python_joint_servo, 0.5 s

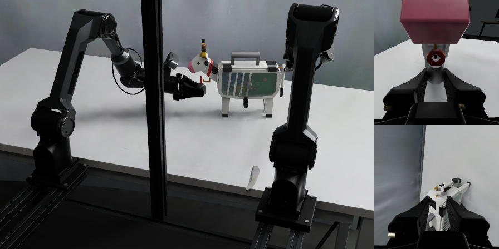R joints 2 98 -66 49 32 31, 449 -239 189, 63 36 -69, -68 -18 -71, 31. L joints -7 127 -64 71 -61 -31, 414 24 82, 24 -95 -22, -97 -25 0, 28. Camera -943 -322 740, 84 24 -49, 27 -96 0
right.servo_j([0.043, 1.716, -1.160, 0.851, 0.567, 0.535])
right.gripper.move(0.031)
left.servo_j([-0.128, 2.212, -1.116, 1.236, -1.058, -0.539])
left.gripper.move(0.028)

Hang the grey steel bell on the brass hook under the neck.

right.gripper.move(0.030)
left.servo_j([-0.154, 2.223, -1.140, 1.217, -1.041, -0.547])
left.gripper.move(0.000)
